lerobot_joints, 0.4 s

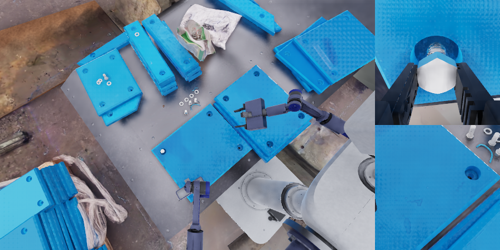R joints -82 82 72 -122 23 60 -32, 355 -94 221, 48 53 -70, 74 -67 0, 80. L joints 55 73 -44 -96 -21 94 -33, 242 336 78, -13 2 -99, -21 -98 0, 22. Camera 326 287 1196, 18 -16 -97, -67 -74 -1
{"right_j1.pos": -82.0, "right_j2.pos": 82.3, "right_j3.pos": 71.5, "right_j4.pos": -121.9, "right_j5.pos": 22.7, "right_j6.pos": 59.7, "right_j7.pos": -31.5, "right_grip.pos": 97, "left_j1.pos": 54.7, "left_j2.pos": 72.7, "left_j3.pos": -44.0, "left_j4.pos": -95.8, "left_j5.pos": -21.1, "left_j6.pos": 94.0, "left_j7.pos": -33.4, "left_grip.pos": 27}

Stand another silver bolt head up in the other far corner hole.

{"right_j1.pos": -82.0, "right_j2.pos": 82.3, "right_j3.pos": 71.5, "right_j4.pos": -121.9, "right_j5.pos": 22.7, "right_j6.pos": 59.7, "right_j7.pos": -31.5, "right_grip.pos": 98, "left_j1.pos": 54.7, "left_j2.pos": 72.7, "left_j3.pos": -44.0, "left_j4.pos": -95.8, "left_j5.pos": -21.2, "left_j6.pos": 94.2, "left_j7.pos": -33.2, "left_grip.pos": 0}
